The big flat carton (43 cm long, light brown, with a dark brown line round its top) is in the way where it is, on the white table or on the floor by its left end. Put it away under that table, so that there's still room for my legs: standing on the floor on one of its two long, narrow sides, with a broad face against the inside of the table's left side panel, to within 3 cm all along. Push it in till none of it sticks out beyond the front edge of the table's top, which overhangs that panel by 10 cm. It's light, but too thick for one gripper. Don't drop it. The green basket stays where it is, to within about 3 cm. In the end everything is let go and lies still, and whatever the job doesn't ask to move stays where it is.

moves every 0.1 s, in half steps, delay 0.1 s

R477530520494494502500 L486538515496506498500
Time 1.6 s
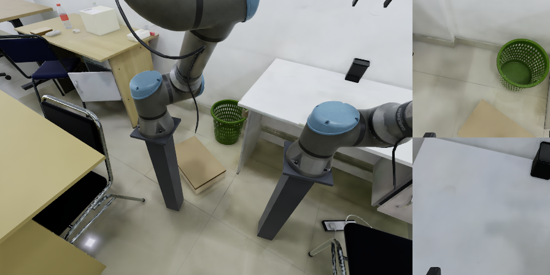C546 R632549447516588545596498471088 L456549501515588545595500470087

R456558542487486502500 L473574528492512498500
R424596566479478502500 L454622543488520496500
R409610573477476501500 L449640546488524493500
R396620575474476501500 L441656542489528491500
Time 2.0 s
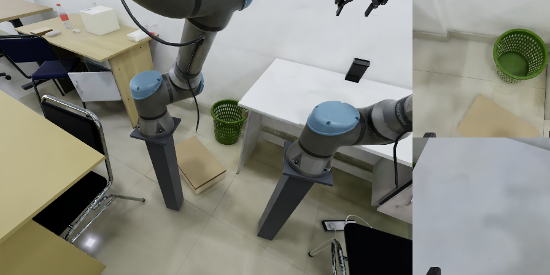C546 R622560455511592538598496480088 L451564506520590539592496462087

R394618572473476499500 L444654535489528491500
R389616568474476498500 L445650525491528490500
R385616566476476497500 L447646521492526488500
R382614565479478497500 L445640515497526488500
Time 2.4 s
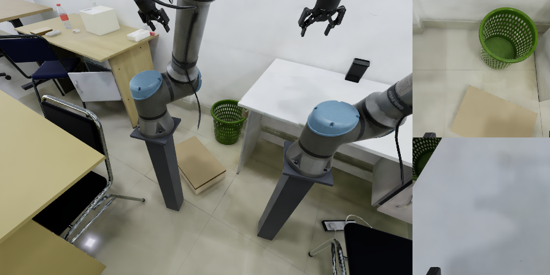C546 R602582469507597524600494497088 L440593512532590528583487446087

R381614563479480497500 L446636513497526488500
R382614561481482496500 L447628507498524487500
R381612559482484495500 L448624506498524487500
R381614556485486496500 L449618503501522487500
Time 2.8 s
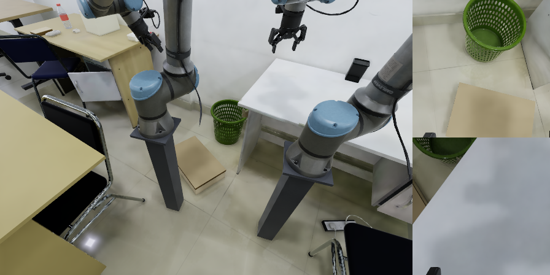C546 R581603480507599512599492511088 L430617514543588521572480434087

R381616556488488496500 L451616502504522488500
R383620552489488495500 L450610500504520488500
R387622550489488495500 L450608500504520488500
R388626544492490496500 L451606502505520489500
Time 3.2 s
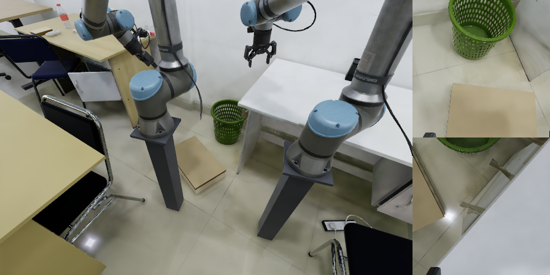C546 R559625490509600504598490519088 L421639515553584515561476424087

R391630542493492497500 L451606502506520491500
R394634536496494498500 L452604501508518490500
R399638532496494498500 L451604499508518490500
R403644524498494497500 L454606497508516490500
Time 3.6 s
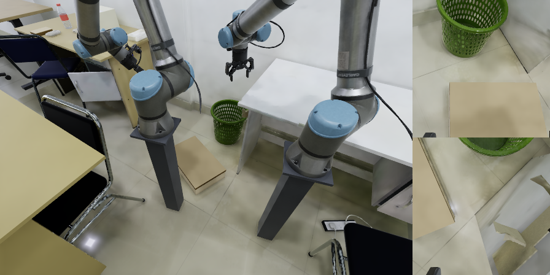C546 R539649498511599501596489525088 L412658515560579512549475417087

R408648521498494497500 L456606496507516493500
R414652512 L459606494507516493500
R416654508502496499500 L459606494507516493500
R424658498 L463608491509516492500
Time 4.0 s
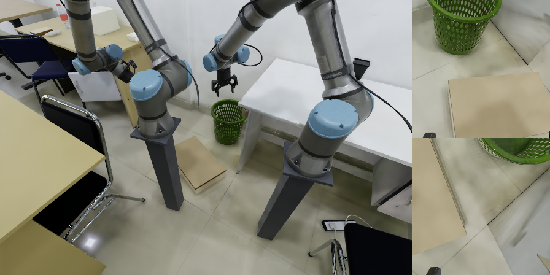C546 R522677501512599500595488528088 L405677514565576509539477411087

R429660495503496501500 L466610489510516493500
R438662484504498502500 L471610486510516493500
R441664477505498504500 L474608486510514493500
R451666463505498504500 L477608484510514493500
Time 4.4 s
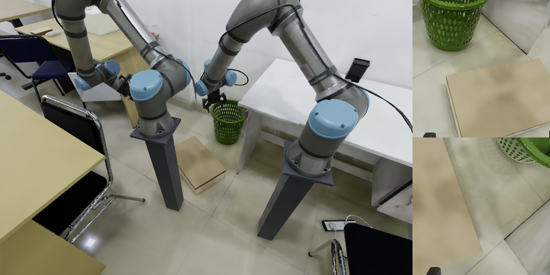C546 R509706500511599503595488530088 L399697512569572507529481406087

R456664457507498503500 L482608483511514495500
R467662440508498504500 L487610480511514495500
R472660434510500508500 L491610480513514494500
R485656421509498510500 L495610482514516495500
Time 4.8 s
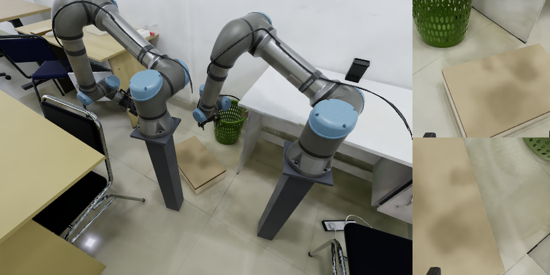C546 R501736491508599508595490530088 L396717509572569505520487403087

R494652412511498512500 L498612482515518497500
R504642398512496514500 L504618488516522499500
R513638390513496515500 L508624494514526500500
R521622385513494520500 L518632509514534503500
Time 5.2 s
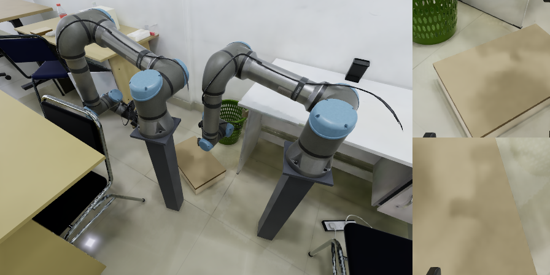C546 R499764474499599515595496531088 L396738506574567503507496400087

R525610384514492524500 L524638518511540505500
R529590389513490527500 L537646538509550510500
R530580395513488527500 L547648552507556514500
R527566412512486528500 L564644570505562518500
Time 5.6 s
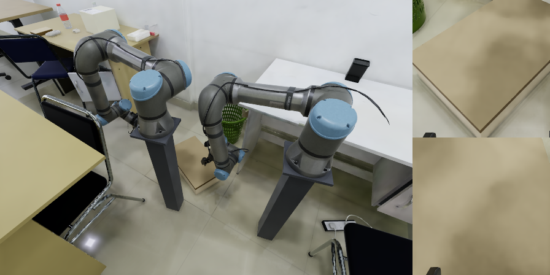C546 R504783454483596523593508537088 L400764511570571488480503402087

R522562425511484527500 L573638576503564519500
R517558440510482522500 L589624582503564522500
R515558447509482520500 L598616584502562525500
R514554459510484518500 L602596576504556524500
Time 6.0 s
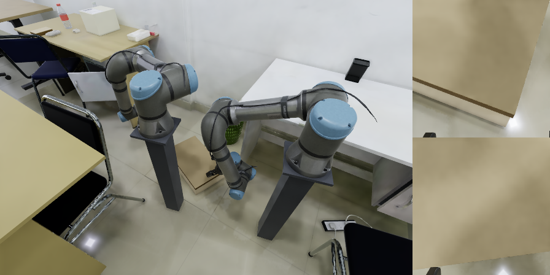C546 R507794440465589527586520547088 L414788525550579465443500418087

R511550466507486514500 L601584567503550522500
R509538477507488510500 L583558548504538517500
R508530483504490507500 L565544536503528515500
R503516491502496503500 L534520515502514506500
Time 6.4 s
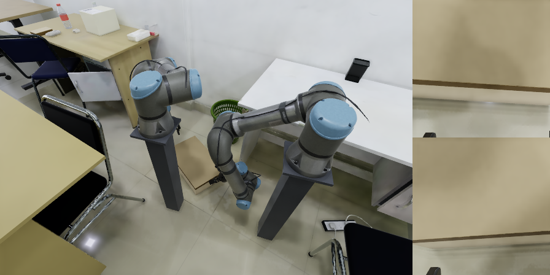C546 R509803435455585528580524555088 L431802537527585456422493438087

R502506496 L514510507499506503500
hold
hold
hold
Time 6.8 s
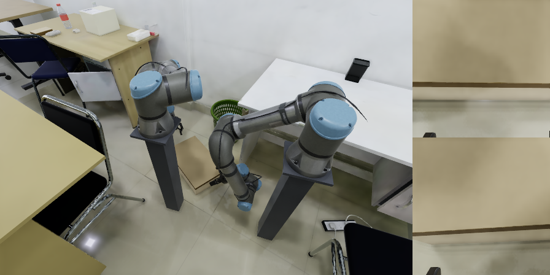C546 R510804434454584528579525556088 L434804539523586455419491442087

hold
R496516505 L507518496
R494534509 L512534492502500499500
R491552516 L520552487503502498500
R492558520502502499500 L523558484
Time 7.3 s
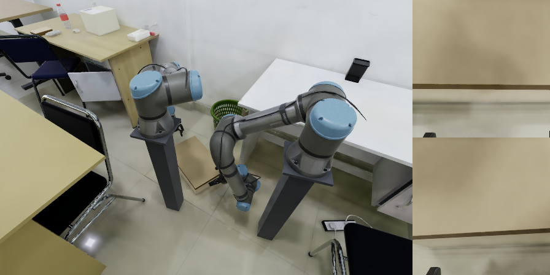C546 R508808435453584528579525556088 L435808538523586455419491442087

R486554526 L527552479502502496500
R486546529502502496500 L526544475
R486528526 L523528477
R488518522 L520518479
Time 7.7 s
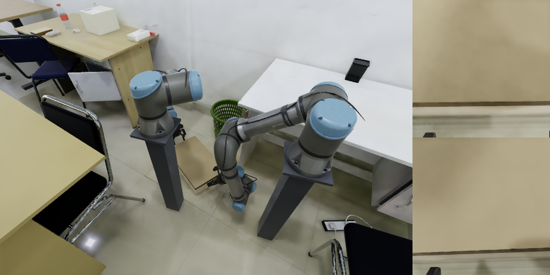C546 R505816440454584529580524556088 L440817534524586456418494443087

R491510516 L513506484
R492508513 L513504484
R496504508 L507502493
R497502509 L507500493
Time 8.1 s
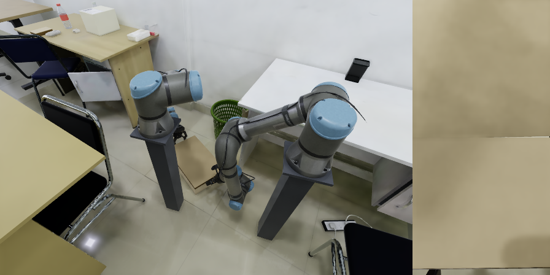C546 R503818443455584529580523556088 L442819531524586456418494443087

R499500506 L506500494
R496500505 L504498495
R498498504 L505500497
R498500504 L502500496
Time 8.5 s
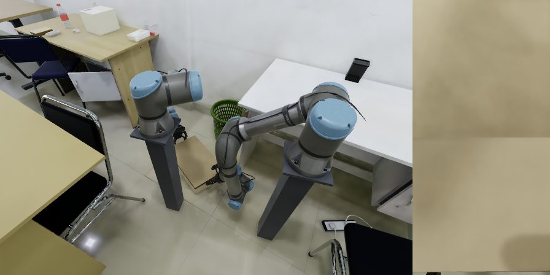C546 R503819443455584529580523556088 L442819531524587456418494443087

R498498504 L504500495
R497498502 L504500495
R498498504 L504500495
R498498504 L502500496
R497498502 L502500496
R497498502 L502500496
R497498502 L504500495
R498498504 L502500496
R498498504 L502500496
R498458504 L502460496
R495418503 L504420495
R493428504 L503430498
R492468506 L502472499
R495498503 L504502495
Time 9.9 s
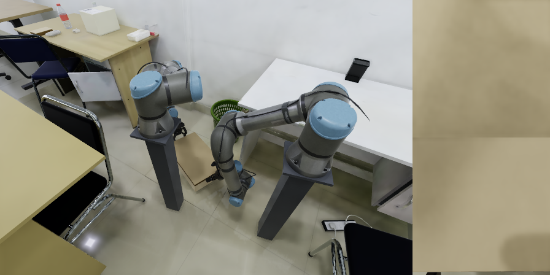C546 R503809443455585529580523556088 L442809531524587456418494443087

L504500492
R498498504 L503500493
R498498504 L504500495
R498498504 L504500495
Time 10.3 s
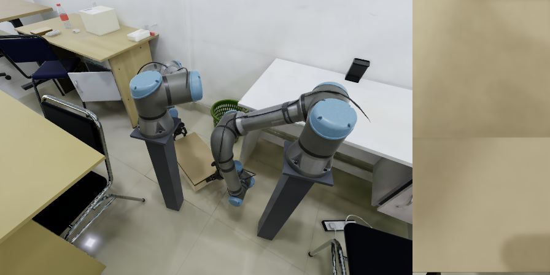C546 R503809443455585529580523556088 L442809531524587457418494443087

R498498504 L504500495
R498498504 L503502493
R497498502 L503502493
R497498502 L503502493
R497498502 L504502492
R498498504 L504500492
R498498504 L504500495
R498492494502504496500 L515498490503504493500
R500486483504506492500 L525494488505506489500
R499482477507508488500 L535492484505510487500
R497480478507508488500 L533492485503508486500
R497480478507510488500 L533492485504510485500
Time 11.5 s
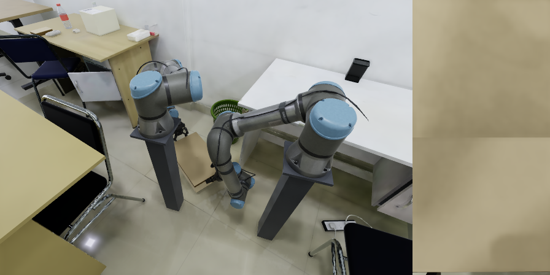C546 R504807440461586533583517554088 L446808529527587458416500446087

R496484483506508491500 L525494488502506489500
R496484483506506491500 L525492488503506491500
R497484481505506489500 L528492484502506489500
R496480476505508489500 L533490480503508486500
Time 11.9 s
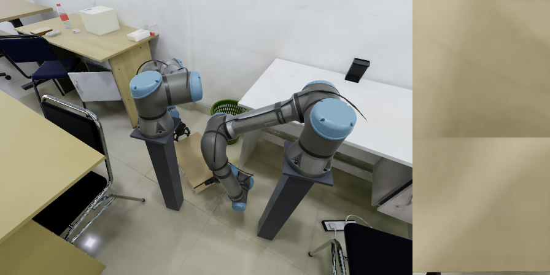C546 R504804436469588537586509550088 L451807528532586459414508450087

R496480476505508489500 L532490483503510486500
R497480478505508489500 L534490482504510488500
R497484481505506489500 L528492484504508488500
R497484481505508489500 L527492482502506489500
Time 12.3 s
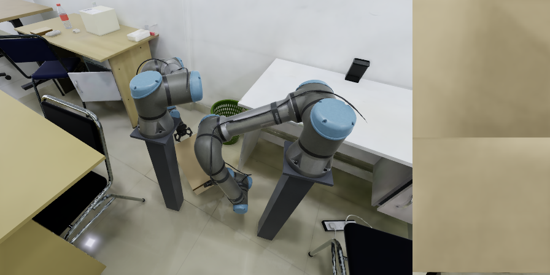C546 R505801431477589540589501546088 L456805526536584460412516455087

R495482479505508489500 L528490481501506487500
R496480476505508489500 L531488479501508487500
R496480476505508489500 L531490479503508486500
R496482476504508488500 L530490477503508486500
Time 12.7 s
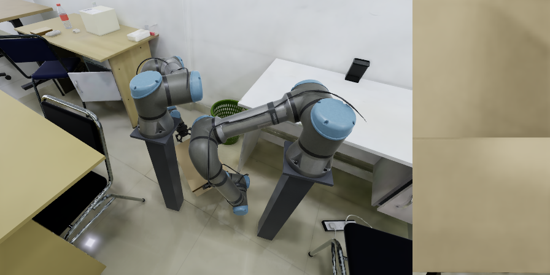C546 R505798426486589543590494542088 L461803523541582460412524459087

R495482479505506489500 L527490479502508489500
R495482479503506491500 L527490479501508487500
R497482478503506491500 L528490477501508487500
R496482476502508489500 L529490475501506487500
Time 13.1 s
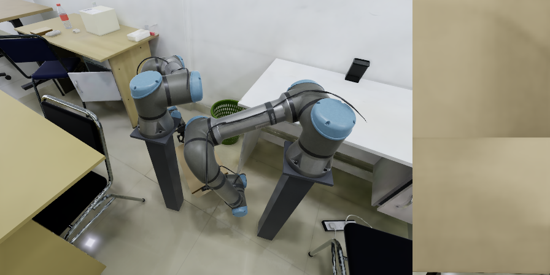C546 R504795422494589545591486538088 L466801521545580460412531464087

R496482476504508488500 L529490475501506487500
R496480476504508488500 L529490475501508487500
R495482475504508488500 L531488474500508486500
R497488485503504493500 L520492479499506491500
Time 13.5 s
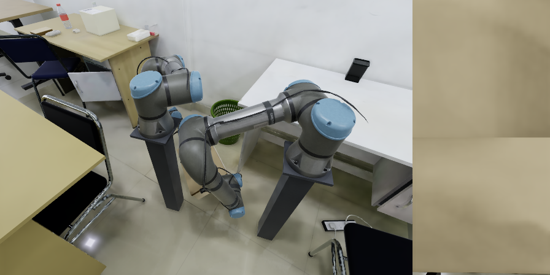C546 R504792417504588547592478534088 L470800517549577459413539469087

R497488485503504493500 L520492479499504491500
R498486482503506491500 L522492478499506491500
R495484475504508488500 L528490474499508488500
R495484475502508489500 L527490472499508488500
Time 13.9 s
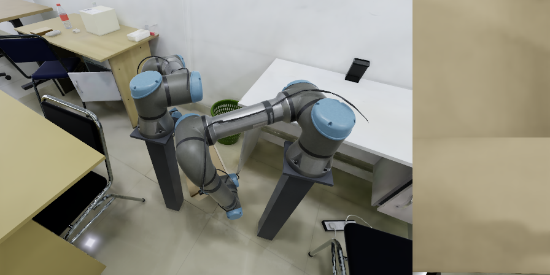C546 R503790413511587548591472530088 L474798515552574458415544472087

R498484475502506489500 L527490472501506487500
R498482475502506489500 L527488472501506487500
R498488482502504492500 L522492478500506490500
R496488483502506492500 L522492478499506491500
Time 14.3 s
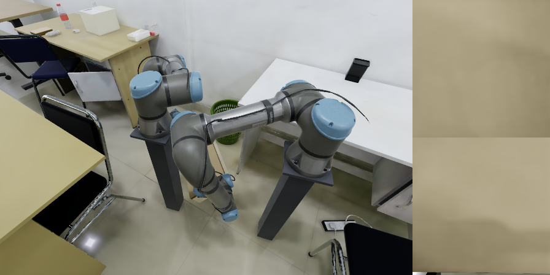C546 R503787408519586548590466526088 L478797511556571457417551476087

R497488481503506491500 L523492477498506489500
R493486476502508489500 L527490472498506487500
R493486476502506489500 L526490470498508487500
R493486476500506490500 L526490470499508488500
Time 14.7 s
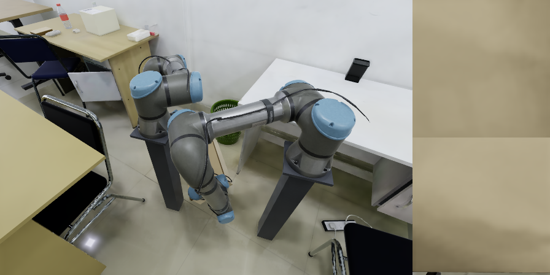C546 R503785404526584548589459522088 L482795508559567455420556479087

R493486476502506489500 L526492468499508488500
R495490479500506490500 L523494473500504490500
R494492480500506490500 L521494474500504490500
R495492479500506490500 L523494473498506489500
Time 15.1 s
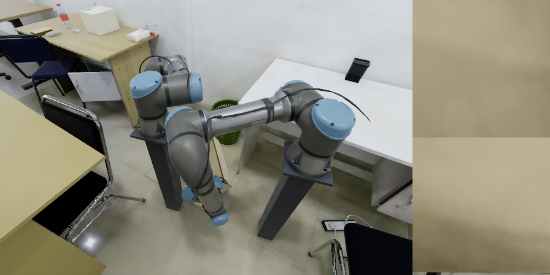C546 R502783400534582547586453519088 L486794504561563453423562483087

R494490477502506489500 L525492469498508487500
R494490477502506489500 L526492468498508487500
R494490477502506489500 L525492469499506488500
R494492477502506489500 L526494468499506488500
